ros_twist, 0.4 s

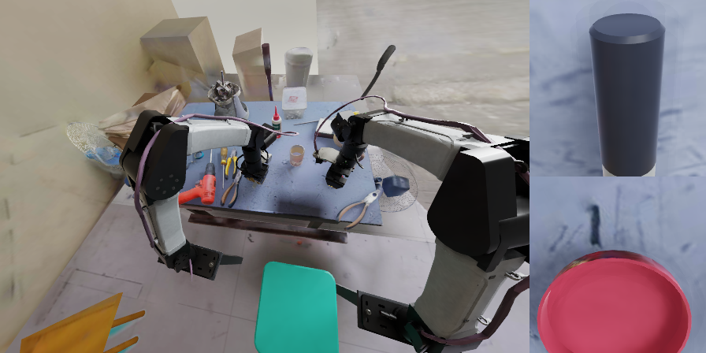R 385 -139 38, 0 -1 -100, 94 -34 0, 76. L 320 162 14, -14 2 -99, -17 -98 0, 15. Camera 60 -2 568, 45 21 -87, 23 -97 -12

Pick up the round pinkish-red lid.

right_twist: {linear: {x: 0.002, y: 0.003, z: -0.029}, angular: {x: 0.00, y: 0.00, z: 0.00}}
right_gripper: {position: 0.078}
left_twist: {linear: {x: 0.000, y: 0.000, z: 0.000}, angular: {x: 0.00, y: 0.00, z: 0.00}}
left_gripper: {position: 0.000}
